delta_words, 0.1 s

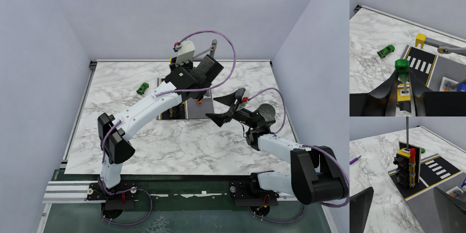R 159 642 412, -87 -8 48, 48 -1 88, 85. L -2 521 499, -42 23 88, 90 -1 43, 14. Camera 840, 0 87 49, 100 0 0

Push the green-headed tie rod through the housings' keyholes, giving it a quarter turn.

R right 0 tipaway 0 open 1 L up 5 tipaway 0 close 14
